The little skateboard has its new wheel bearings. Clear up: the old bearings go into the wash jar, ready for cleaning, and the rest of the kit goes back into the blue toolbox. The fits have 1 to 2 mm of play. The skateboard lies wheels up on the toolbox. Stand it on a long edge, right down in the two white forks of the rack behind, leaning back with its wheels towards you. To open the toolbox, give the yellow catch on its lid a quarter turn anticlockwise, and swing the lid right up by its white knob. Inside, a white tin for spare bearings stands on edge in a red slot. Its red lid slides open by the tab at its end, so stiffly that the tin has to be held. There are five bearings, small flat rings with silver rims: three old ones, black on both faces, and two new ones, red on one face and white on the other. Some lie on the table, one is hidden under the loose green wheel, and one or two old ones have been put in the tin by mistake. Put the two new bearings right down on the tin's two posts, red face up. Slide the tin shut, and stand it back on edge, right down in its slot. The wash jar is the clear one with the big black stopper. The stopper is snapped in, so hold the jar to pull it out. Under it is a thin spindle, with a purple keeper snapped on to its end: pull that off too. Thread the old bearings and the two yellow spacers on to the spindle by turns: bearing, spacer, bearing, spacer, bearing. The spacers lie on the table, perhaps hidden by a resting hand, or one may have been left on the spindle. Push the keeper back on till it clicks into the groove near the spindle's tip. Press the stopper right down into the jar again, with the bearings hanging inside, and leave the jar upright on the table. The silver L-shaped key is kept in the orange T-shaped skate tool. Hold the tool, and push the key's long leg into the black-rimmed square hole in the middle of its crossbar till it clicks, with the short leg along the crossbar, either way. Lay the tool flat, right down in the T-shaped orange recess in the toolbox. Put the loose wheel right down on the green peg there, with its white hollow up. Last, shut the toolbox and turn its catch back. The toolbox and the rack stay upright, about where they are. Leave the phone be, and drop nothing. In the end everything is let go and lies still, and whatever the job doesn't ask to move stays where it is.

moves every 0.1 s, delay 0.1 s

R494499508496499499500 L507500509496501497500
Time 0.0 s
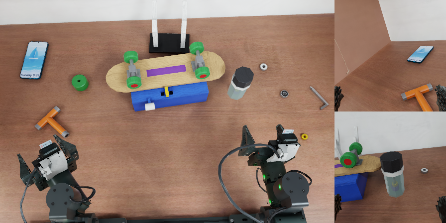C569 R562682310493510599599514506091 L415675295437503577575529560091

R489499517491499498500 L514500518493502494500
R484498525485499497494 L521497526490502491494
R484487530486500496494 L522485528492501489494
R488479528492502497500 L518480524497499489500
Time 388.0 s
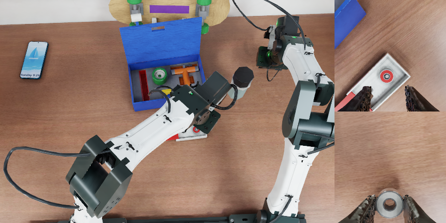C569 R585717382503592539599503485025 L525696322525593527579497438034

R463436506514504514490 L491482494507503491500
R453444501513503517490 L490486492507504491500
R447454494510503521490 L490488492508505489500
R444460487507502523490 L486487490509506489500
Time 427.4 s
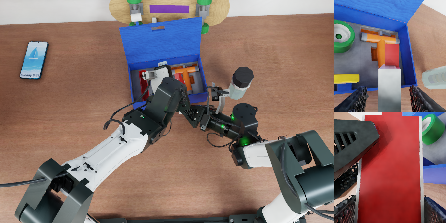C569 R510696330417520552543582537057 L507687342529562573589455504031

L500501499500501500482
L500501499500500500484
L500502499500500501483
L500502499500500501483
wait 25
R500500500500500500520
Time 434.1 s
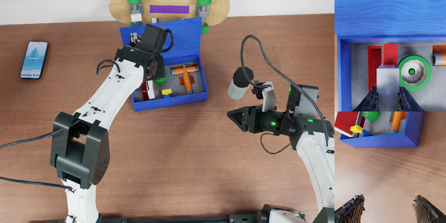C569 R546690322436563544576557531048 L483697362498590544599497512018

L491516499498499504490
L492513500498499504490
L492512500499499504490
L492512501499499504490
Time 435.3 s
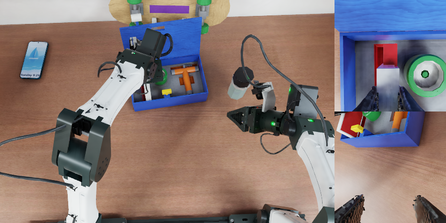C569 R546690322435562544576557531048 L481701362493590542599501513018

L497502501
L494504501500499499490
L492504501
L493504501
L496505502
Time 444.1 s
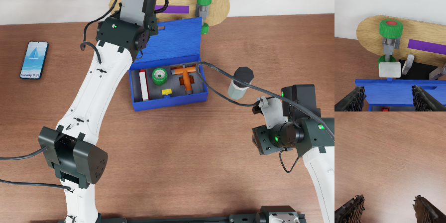C569 R563684302492596526596500530047 L478656380488565575599500516047

L502505498
L502499498
L501495497
L501491497
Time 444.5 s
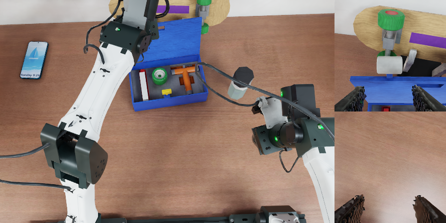C569 R563684302493596526596499530047 L478659380488566574599500516047

L501490497
L501490497
L501489497
L501490498
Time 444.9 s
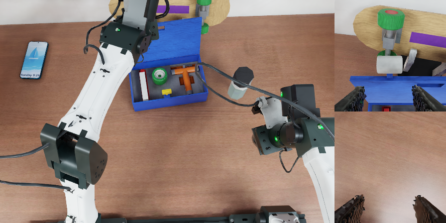C569 R563684302493596526595499530047 L478659380488565575599500515047

L501494498
L501499499
hold
hold
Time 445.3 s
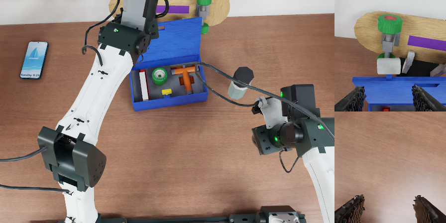C569 R563684302493596526595499530047 L478657379489564576599500514047

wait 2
L499505506
L498510511
L497515515
L496521518
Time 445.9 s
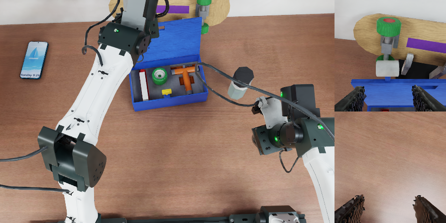C569 R563684302493596526595499530047 L479656381489562578599499514047

L498523516497500501500
L497524517496500501500
L496518518
L495513519
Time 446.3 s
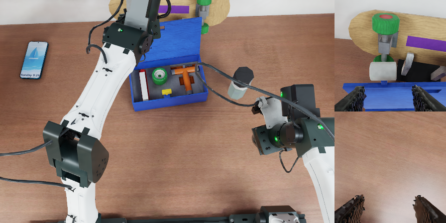C569 R563684302493596526595499530047 L479661383489564576599501514047

L495510516
L495510515
L496511515
L496513516
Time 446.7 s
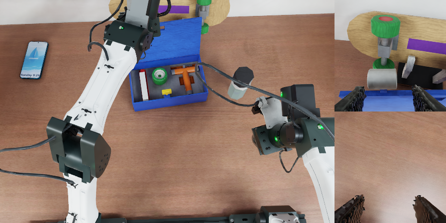C569 R563684302493596526595499530047 L479662386488564576599502514047

L496514516
L496512515
L496509512
L497507511
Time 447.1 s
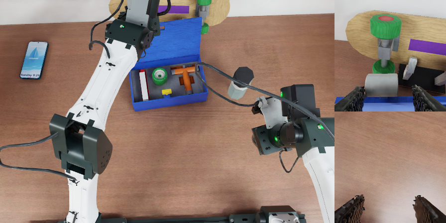C569 R563684302493596526596499530047 L478664387488564576599502514047

L497507510
L498506510
L498507510
L498508507
L499506504
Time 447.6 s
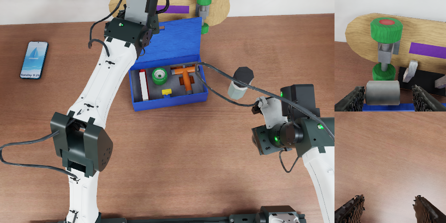C569 R563684302493596526596499530047 L478665389488564576599501514047

L501502502
hold
hold
hold
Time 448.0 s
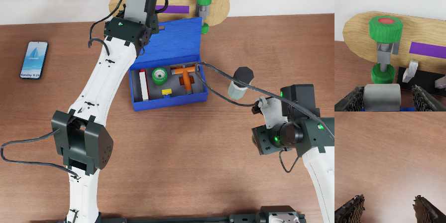C569 R563684302493596526596499530047 L478665390489564576599500514047

hold
hold
L499501500500500500460
L499500500500500500460
L502501499500501500471
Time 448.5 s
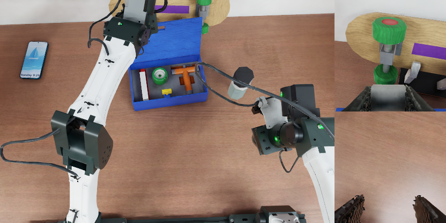C569 R563684302493596526596499530047 L477665390488564576599501515030

L502501499500500500471
L502501499500500500471
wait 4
L501499489
L503497478
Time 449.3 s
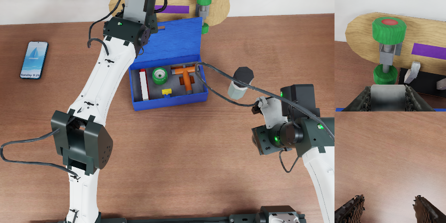C569 R563684302493596526596499530047 L477665390488564576599501515030

L505497463
L507498453
L506500459
L506505460
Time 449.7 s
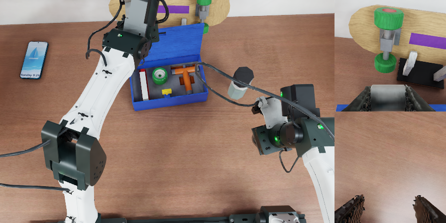C569 R563684302493596526596499530047 L479663379489563577599500514030

L506508458
L507511453
L507517453
L507521455
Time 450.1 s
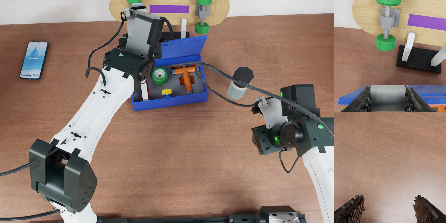C569 R563684302493596526596499530047 L480665367489562577599500514030

L506523455
L506529458497500500490
L506533460497500500490
L505535462497499500490
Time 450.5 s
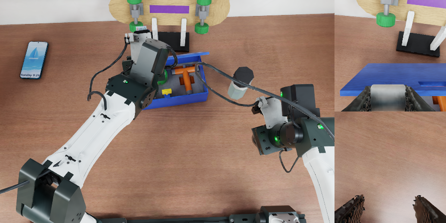C569 R563684302493596526596499530047 L482671354489562578599500514030

L504540464496499500490
L504543468496499500490
L503545470497499500490
L503549474496499500490
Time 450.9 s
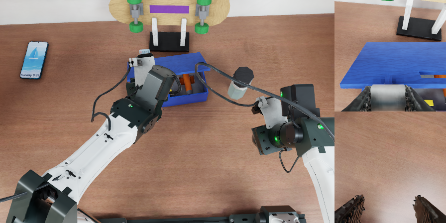C569 R563684302493596526596499530047 L484681344489562578599500514030

L502548479496499500490
L501539484
L500529489
L500523492
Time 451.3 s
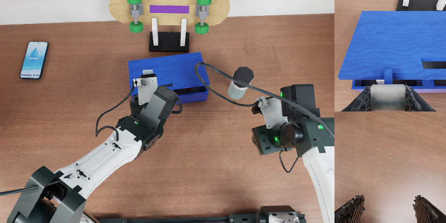C569 R563684302493596526596499530047 L485695338490565575599500513030

L500519494
L499517495
L499512496
L499509497
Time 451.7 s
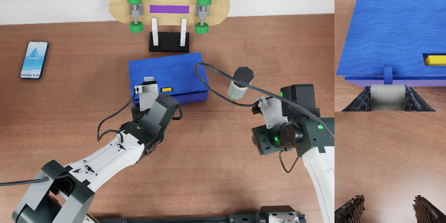C569 R563684302493596526596499530047 L485700337490565575599500513030

L499508497
L499509497
L499510497
L499510497
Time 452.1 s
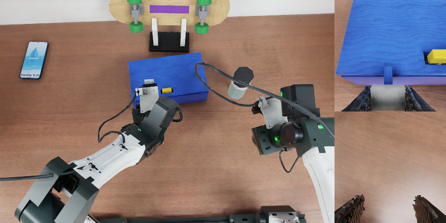C569 R563684302493596526596499530047 L485703337490565575599500513030

L499507497
L499503497
L499503497
L499503497
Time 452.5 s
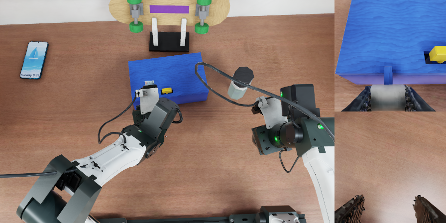C569 R563684302493596526596499530047 L485704336490565575599500513030

L499503497
L499503497
L499503497
L499503497
L499503497
L499503497500498501527
L499503497500498501527
L499503497500498501522
L497502498
L496501499
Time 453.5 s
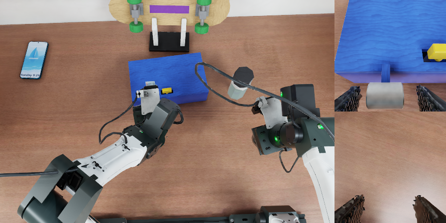C569 R563684302493596526596499530047 L486704336490565575599500513056

L497502499
L498499499501500501500
L499496499501500500500
L501486489
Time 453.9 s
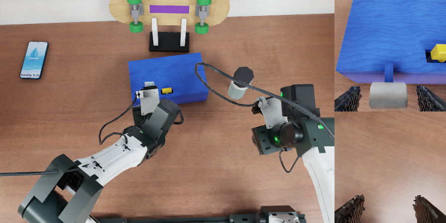C569 R563684302493596526596499530047 L485704336489564576599500515056

L503476479
L508465481497500497500
L511460491493499495500
L517461511489498492500
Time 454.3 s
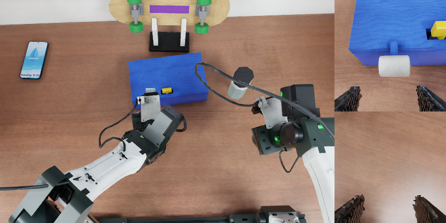C569 R563684302493596526596499530047 L484701327484571568599509514056

L526462523486499488500
L527472528482500487500
L523481527479500488500
L523482526478500488500
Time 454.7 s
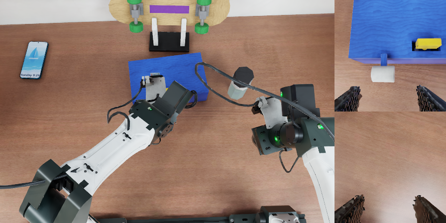C569 R563684302493596526596499530047 L489692333485584552599509515056

L525480526478500487500
L525480526479500487495
L524481524480500487495
L519486518486501488500
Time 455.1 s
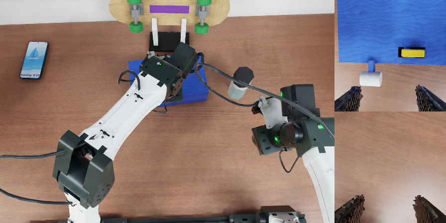C569 R563684302493596526596499530047 L494688340487596526599509515051

L517493516490501489500
L514497512489501490500
L511498511492501492500
L507502508496501493500
